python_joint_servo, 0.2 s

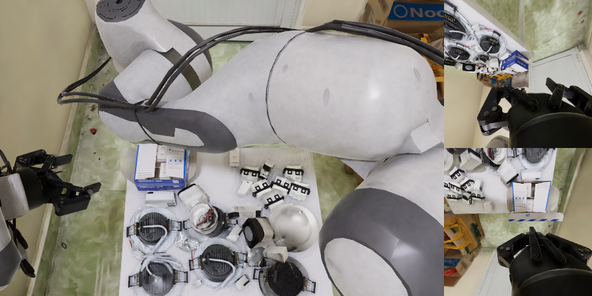R joints 23 37 19 -89 -22 129 50, 581 143 150, 14 0 -99, -1 100 0, 0. L joints -58 -26 66 -161 -96 164 145, 435 274 158, 58 -51 -64, 66 75 0, 88. Camera 111 -4 848, 49 1 -87, 2 -100 0
right.servo_j([0.399, 0.652, 0.336, -1.550, -0.392, 2.248, 0.866])
right.gripper.move(0.000)
left.servo_j([-1.008, -0.455, 1.147, -2.805, -1.682, 2.862, 2.537])
left.gripper.move(0.088)

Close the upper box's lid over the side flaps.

right.servo_j([0.398, 0.645, 0.338, -1.556, -0.389, 2.246, 0.866])
left.servo_j([-1.010, -0.447, 1.148, -2.803, -1.684, 2.860, 2.538])
